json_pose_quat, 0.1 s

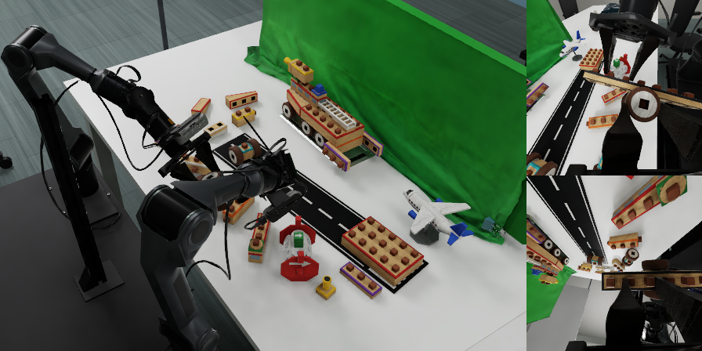R 259 -72 172, 8 69 -72, -98 -7 -19, 45. L 203 -5 166, 30 -75 -58, -95 -32 -8, 51. Camera -192 -832 994, 41 62 -67, 84 -55 0
{"right": {"position": [0.259, -0.072, 0.172], "rotation": [0.313, -0.702, 0.605, 0.209], "gripper": 0.045}, "left": {"position": [0.203, -0.005, 0.166], "rotation": [0.236, 0.710, -0.536, 0.391], "gripper": 0.051}}

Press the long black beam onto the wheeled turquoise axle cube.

{"right": {"position": [0.256, -0.065, 0.171], "rotation": [0.316, -0.698, 0.605, 0.218], "gripper": 0.000}, "left": {"position": [0.198, -0.014, 0.177], "rotation": [0.250, 0.703, -0.536, 0.394], "gripper": 0.010}}
